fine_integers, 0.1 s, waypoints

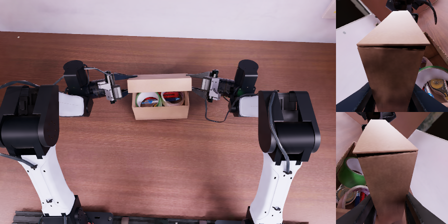R 442 -60 144, 19 98 -6, 76 -11 65, 37. L 428 119 143, 29 -95 -6, -73 -18 -66, 36. Camera -4 -18 802, 45 3 -89, 5 -100 0
44200,-6007,14355,-10161,-17301,-17852,3651,42832,11883,14309,11145,-17248,18568,3613

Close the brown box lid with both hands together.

43622,-5606,14233,-10130,-17165,-17613,3265,42845,12060,14017,11359,-17025,18482,3267
